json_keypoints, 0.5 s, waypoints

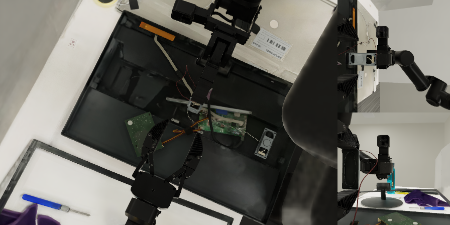R 201 -50 153, -3 100 6, 4 6 -100, 70. L 203 15 164, 0 -99 -11, -100 0 0, 59. Camera 178 127 980, 8 -16 -98, -91 -42 0
{"right": {"points": [204.0, -170.0, 146.3, 198.8, -53.0, 198.1, 202.6, -47.6, 108.8]}, "left": {"points": [202.8, 134.2, 176.5, 163.8, 14.8, 163.6, 242.5, 15.0, 163.8]}}

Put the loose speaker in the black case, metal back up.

{"right": {"points": [205.0, -161.9, 142.4, 205.1, -45.3, 180.0, 205.9, -39.9, 131.3]}, "left": {"points": [202.9, 134.3, 176.5, 164.0, 14.9, 163.5, 242.4, 15.1, 163.8]}}
